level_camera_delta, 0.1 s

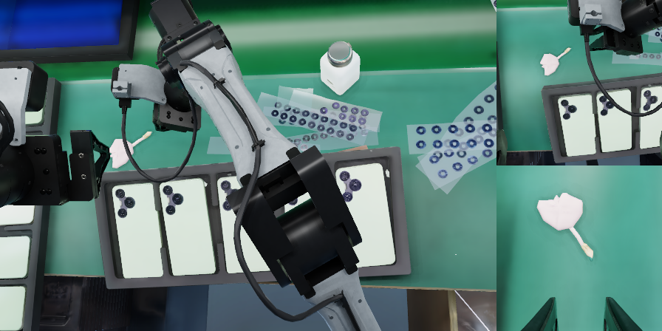R -247 684 285, -61 79 -7, -3 7 100, 31. L -281 453 152, 3 89 46, 100 -1 -4, 98. Camera 770, -14 95 27, 99 15 0

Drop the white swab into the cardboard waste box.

R462499499507489498499 L500500500
